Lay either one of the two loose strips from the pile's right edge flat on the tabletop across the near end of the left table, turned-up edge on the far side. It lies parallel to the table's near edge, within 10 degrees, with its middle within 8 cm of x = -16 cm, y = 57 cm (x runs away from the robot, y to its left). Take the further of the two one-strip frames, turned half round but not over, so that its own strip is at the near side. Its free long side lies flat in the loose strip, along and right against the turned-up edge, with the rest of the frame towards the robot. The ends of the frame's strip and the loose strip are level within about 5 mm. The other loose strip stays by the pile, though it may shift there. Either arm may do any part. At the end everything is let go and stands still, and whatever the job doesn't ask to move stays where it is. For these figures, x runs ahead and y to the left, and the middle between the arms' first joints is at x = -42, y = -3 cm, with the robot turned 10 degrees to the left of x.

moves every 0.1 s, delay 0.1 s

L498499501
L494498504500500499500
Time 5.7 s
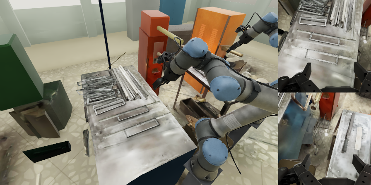C540 R681619522469587537579502561087 L527618405469587538579501561087

L487496509499501497500
L480494516498502496500
L473494523498502495500
L466497531497502494500
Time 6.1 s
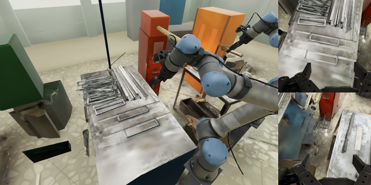C540 R681619522469587537579502561087 L519617411474589537580498560087

L460501539497502493500
L456507548495503493500
L455514558495503493500
L455522569494504493500
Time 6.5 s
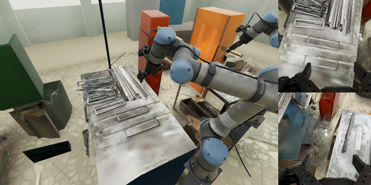C540 R681619522469587537579502561087 L504620429484593533582494557087

L457533579493504492500
L462544588492504493500
L469556596492504493500
L479567601492504495500
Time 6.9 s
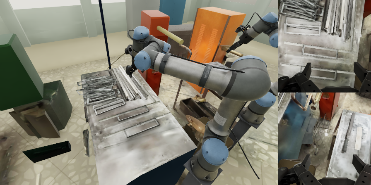C540 R681619522469587537579502561087 L492633456492596525584492554087

L489577603491504495500
L501585602491504496500
L511589598491504497500
L520592592491504498500
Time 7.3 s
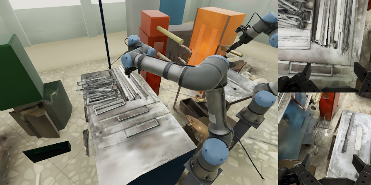C540 R681619522469587537579502561087 L490662492499599515586493551087

L528593583491504499500
L533590573492503499500
L536583562494503500500
L534573551495503500500
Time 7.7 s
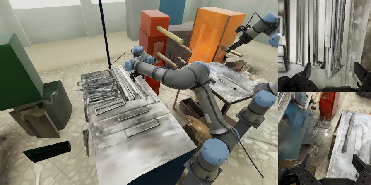C540 R681619522469587537579502561087 L501694519501600505588497547087

L531562539495503500500
L524546528496502500500
L516529516
L508513507
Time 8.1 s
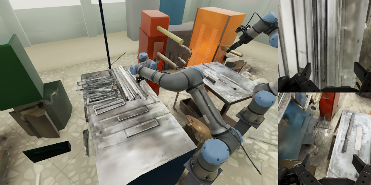C540 R681619522469587537579502561087 L510713531501600500589499545087

L502503502
hold
hold
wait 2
L501501501500500501460
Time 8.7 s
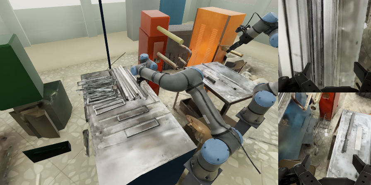C540 R681619522469587537579502561087 L510713531501600500589499545087

L501502501500500501460
L502503501500500500460
L501502501500500500460
L502502500500500500460
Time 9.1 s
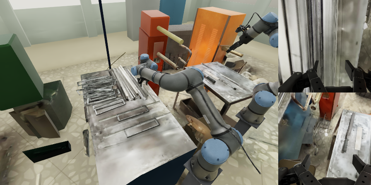C540 R681619522469587537579502561087 L511714531500600500589500545047

L501502500500500500461
L502503500500500500470
L501500501500500500485
L501501501
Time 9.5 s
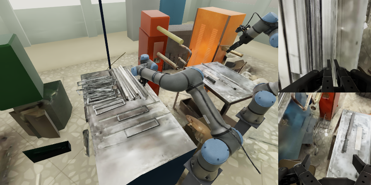C540 R681619522469587537579502561087 L511715531500600500589500545008

hold
L501502501
L501502501
L501502501
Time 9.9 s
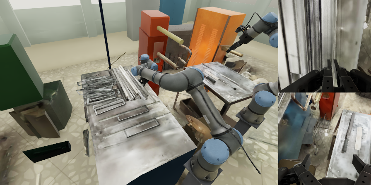C540 R681619522469587537579502561087 L512715532500600499589500545008

L501502501
L502503501
L501503501
L501504500
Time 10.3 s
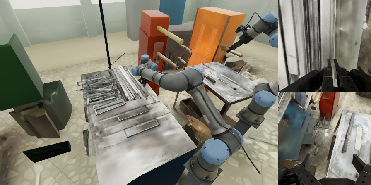C540 R681619522469587537579502561087 L512716532500600500589500545008

L500503500
L500503500
L500503500
L500503500
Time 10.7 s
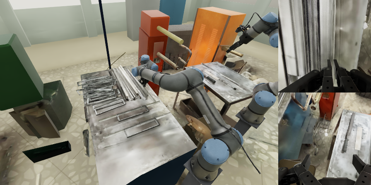C540 R681619522469587537579502561087 L512717532500600500589500545008

L500504500
L500504500
L500504500
L500504500
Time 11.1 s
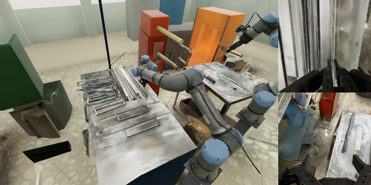C540 R681619522469587537579502561087 L512718532500600500589500545008

L500504499
L500503499
L500503499
L500502500
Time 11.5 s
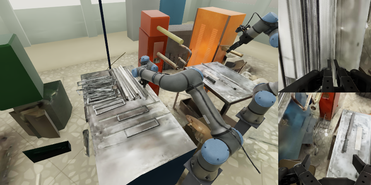C540 R681619522469587537579502561087 L512719532500600500589500545008

L500502500
L500503500
L500504500
L500504500
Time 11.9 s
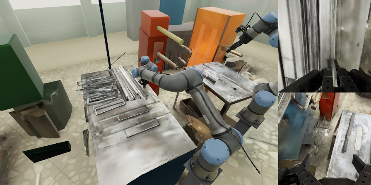C540 R681619522469587537579502561087 L512719532500600500589500545008

L500504500
L500504500
L500503500
L500500500
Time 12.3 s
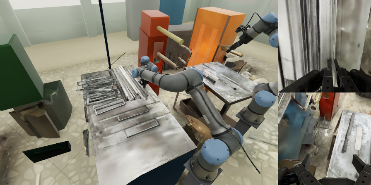C540 R681619522469587537579502561087 L512720532500600500589500545008

hold
L500499500
hold
hold
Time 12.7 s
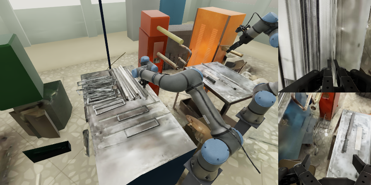C540 R681619522469587537579502561087 L512719532500600500589500545008

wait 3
L500501500
L500501500500500500492
L500501500500500500492
L500500500501500500492
hold
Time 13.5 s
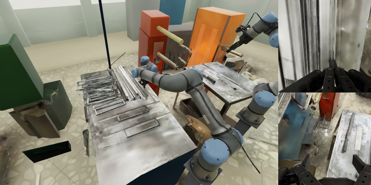C540 R681619522469587537579502561087 L512720532500600500589500545002

hold
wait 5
L500492499
L500484499
L501470496
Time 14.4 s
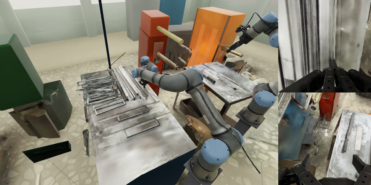C540 R681619522469587537579502561087 L512718532500600500589500545002

L502459493
L506452482
L510452473
L512455469
